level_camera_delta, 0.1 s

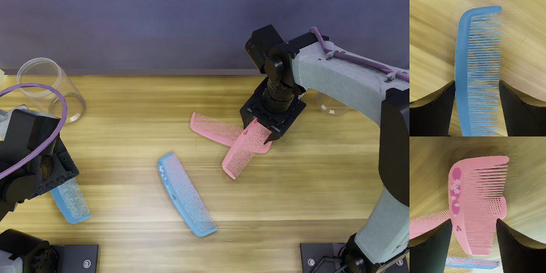R 130 687 279, 0 100 -1, 78 -1 -63, 53. L -298 660 171, -25 87 43, 87 0 50, 53. Camera 717, 1 93 36, 100 -1 0

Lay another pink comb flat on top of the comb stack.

R476454498506475504490 L500500500500500500489
